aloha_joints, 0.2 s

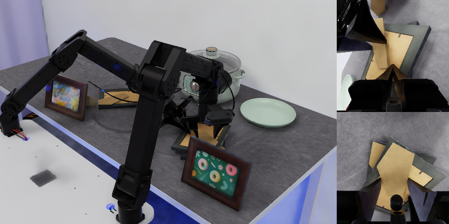R joints 7 112 83 -58 -2 134, 374 -252 54, 6 4 -100, -80 60 -3, 51. L joints -43 138 103 -8 35 84, 377 -176 39, 5 -82 -57, -59 43 -68, 0. Camera -496 -897 772, 63 59 -50, 68 -73 1
[-0.749, 2.412, 1.794, -0.138, 0.616, 1.466, 0.00, 0.129, 1.948, 1.457, -1.017, -0.029, 2.337, 0.58]

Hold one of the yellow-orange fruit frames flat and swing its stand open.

[-0.750, 2.417, 1.801, -0.167, 0.601, 1.467, 0.00, 0.204, 2.087, 1.697, -1.275, 0.113, 2.430, 0.12]
